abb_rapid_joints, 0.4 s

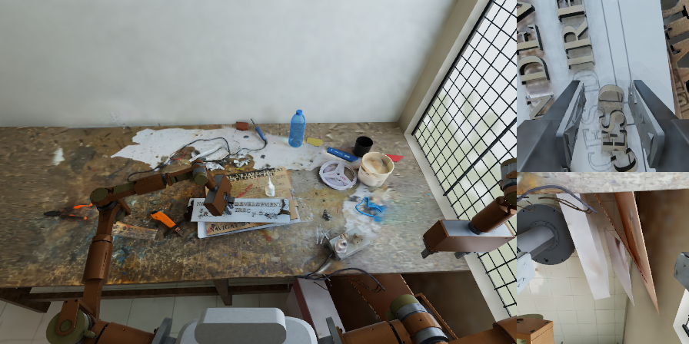R joints 65 5 -9 -115 136 124 64, 196 -532 333, -1 2 -100, -1 -100 -2, 84. L joints 1 67 -14 -82 -103 75 31, 514 105 46, -10 -33 -94, -98 20 4, 24. Camera -85 -40 1053, 63 1 -78, 0 -100 -2
T_ROB_R: MoveAbsJ [64.7,4.8,-9.3,-114.6,135.8,124.2,63.7], vmax, fine, tool0;
T_ROB_R: g_MoveTo 83.6;
T_ROB_L: MoveAbsJ [1.5,67.2,-13.6,-82.1,-102.9,74.6,31.1], vmax, fine, tool0;
T_ROB_L: g_MoveTo 23.9;

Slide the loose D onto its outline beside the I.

T_ROB_L: MoveAbsJ [-0.1,68.6,-12.2,-81.1,-102.7,77.3,33.2], vmax, fine, tool0;
T_ROB_L: g_MoveTo 23.8;
